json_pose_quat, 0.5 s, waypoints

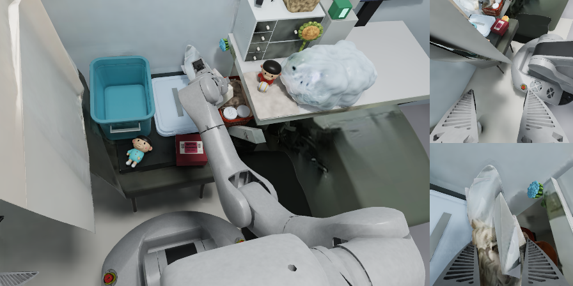R 672 -231 103, 57 -33 -75, 7 -90 44, 98. L 186 311 367, 35 -27 -90, -89 -39 -23, 108. Camera 37 58 982, 41 -23 -88, -25 -96 14
{"right": {"position": [0.672, -0.231, 0.103], "rotation": [0.206, 0.930, 0.098, 0.287], "gripper": 0.098}, "left": {"position": [0.186, 0.311, 0.367], "rotation": [0.014, 0.804, -0.550, 0.227], "gripper": 0.108}}

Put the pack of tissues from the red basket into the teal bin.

{"right": {"position": [0.712, -0.088, 0.190], "rotation": [0.111, 0.871, 0.307, 0.366], "gripper": 0.088}}
